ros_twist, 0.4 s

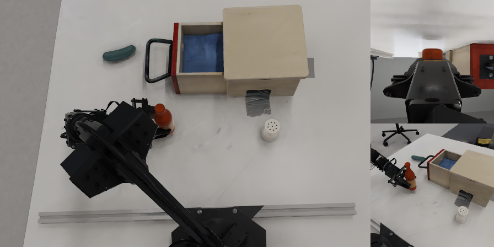R 234 110 48, 13 -89 -44, 99 16 -1, 31. Camera -1 0 742, 32 9 -94, 3 -100 -9

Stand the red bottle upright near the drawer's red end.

twist: {linear: {x: -0.002, y: 0.001, z: -0.001}, angular: {x: 0.00, y: 0.00, z: 0.00}}
gripper: {position: 0.000}
